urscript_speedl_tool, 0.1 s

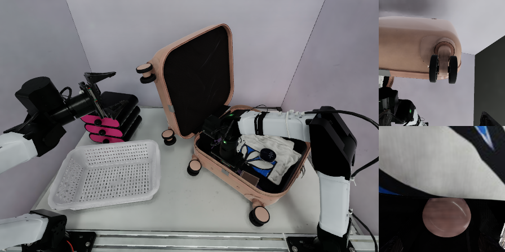R 155 597 448, 7 99 11, 74 2 -67, 73. L -211 280 491, 74 -10 66, -20 -98 8, 88. Camera 670, 1 66 75, 100 -2 0

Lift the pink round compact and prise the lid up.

speedl(in_tool([-0.002, 0.002, 0.018, 0.00, 0.00, 0.00]), a=5) # right
rq_move(53) # right
speedl(in_tool([0.000, 0.000, 0.000, 0.00, 0.00, 0.00]), a=5) # left
rq_move(10) # left
